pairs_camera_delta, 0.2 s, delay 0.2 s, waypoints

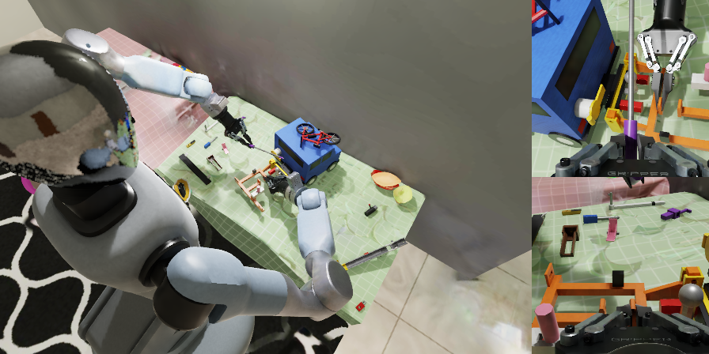R -4 1 1279, -54 -29 79, 79 -50 36, 6. L -60 -124 1235, 59 62 51, -59 77 -24, 13. Camera 1122, 0 -55 -84

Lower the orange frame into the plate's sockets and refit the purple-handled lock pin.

R: position x=+0 y=+1 z=+2 rotation rx=+0.0 ry=+0.0 rz=+0.1 grip=-6 | L: position x=+0 y=+0 z=+0 rotation rx=-0.1 ry=-0.1 rz=+0.1 grip=-13
